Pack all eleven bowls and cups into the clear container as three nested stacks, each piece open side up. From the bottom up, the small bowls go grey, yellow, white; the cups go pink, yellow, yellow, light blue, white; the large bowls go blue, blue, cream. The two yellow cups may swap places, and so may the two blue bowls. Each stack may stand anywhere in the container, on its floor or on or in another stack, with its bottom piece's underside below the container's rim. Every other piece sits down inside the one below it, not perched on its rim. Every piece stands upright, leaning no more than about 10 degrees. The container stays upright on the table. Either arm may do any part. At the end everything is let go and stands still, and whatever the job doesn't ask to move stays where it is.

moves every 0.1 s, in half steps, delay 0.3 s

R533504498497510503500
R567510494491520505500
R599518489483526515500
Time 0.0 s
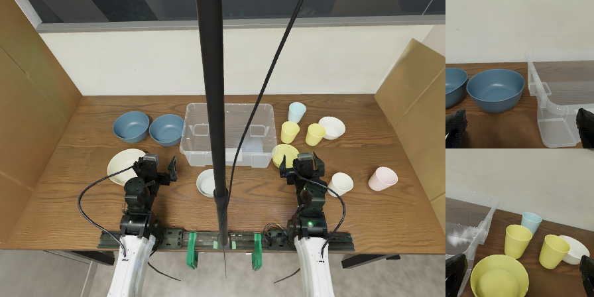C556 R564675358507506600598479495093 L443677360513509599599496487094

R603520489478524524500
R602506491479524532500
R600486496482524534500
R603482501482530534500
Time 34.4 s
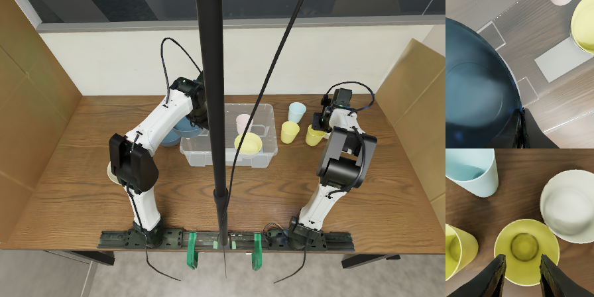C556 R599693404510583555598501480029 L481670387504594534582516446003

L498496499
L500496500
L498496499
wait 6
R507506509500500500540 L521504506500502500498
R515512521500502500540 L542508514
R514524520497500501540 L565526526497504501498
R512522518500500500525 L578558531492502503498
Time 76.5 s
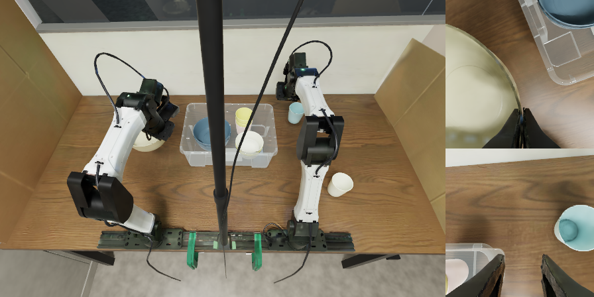C556 R564679432499584555599508489031 L448668376500594534588516456005

R565580521499506491500 L610498543504516500496
R539584515496502494500 L578494537507506498496
R523582511495500496500 L556490533509502499496
R512564507 L529484524509498499496
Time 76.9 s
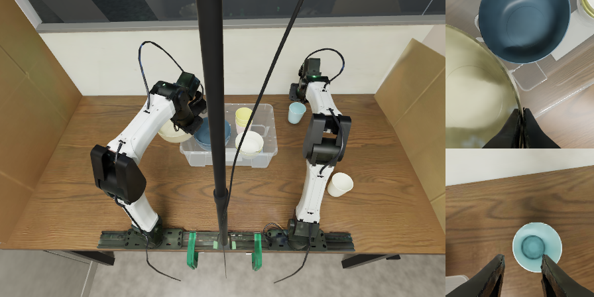C556 R580683437509578562598504480031 L472670382507595530578514439005

R509554504494498500500 L518480520509496499496
R507548503492498499500 L511480517509496499496
R507546503492498499500 L509480516509498499496
R507546503492498499500 L509480516508498501496
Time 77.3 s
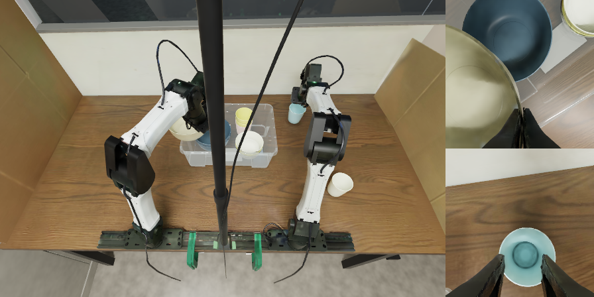C556 R583688438512576564598503479031 L480672384509595530576513436005

R507546503492498499500 L509480516508498501497
R507538503494500500500 L506486513508498501496
R506520502 L502494507
R504502501
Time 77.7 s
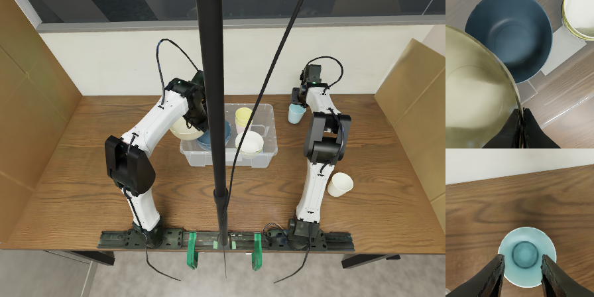C556 R584690438511577563598502479031 L481670385509595531576513437005

hold
hold
hold
hold
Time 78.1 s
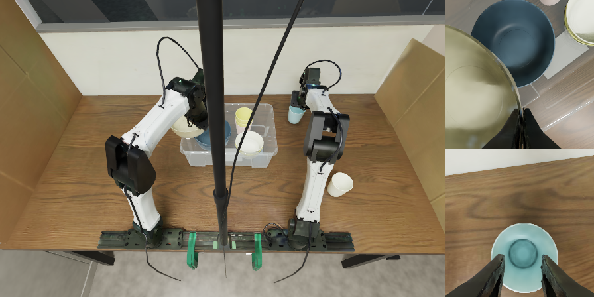C556 R584694439512578561598502479031 L481669386508594533577515438004

R504506512500500500540 L517500507
R510512523500500500540 L532498512500504500497
R508522523500500500540 L547512516
R507524516500500500523 L549528517495502502497
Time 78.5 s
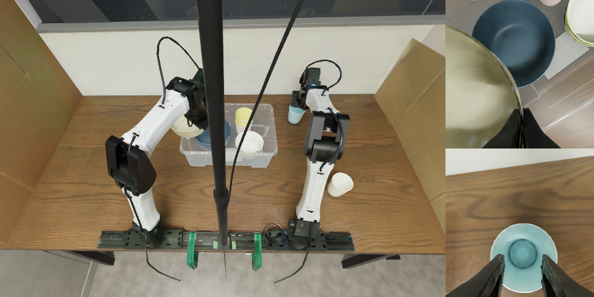C556 R585694439512578561598502479042 L481669387508594534577516438004

R502512511503498499511 L557550520494498504497
R499508508 L564564527494498504497
R499516504 L560578523494496504497
R496526499 L550586522496496505497
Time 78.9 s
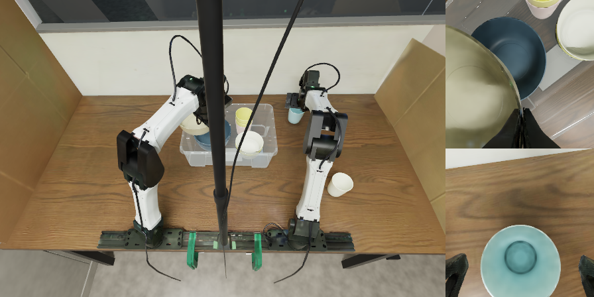C556 R586699440512579560598501479093 L489671390509594534575516436004

R497534497 L525582512497494503497
R496538494 L509580506497494503497
R495536496 L490578494494496504497
R497532497 L485578490493496506497
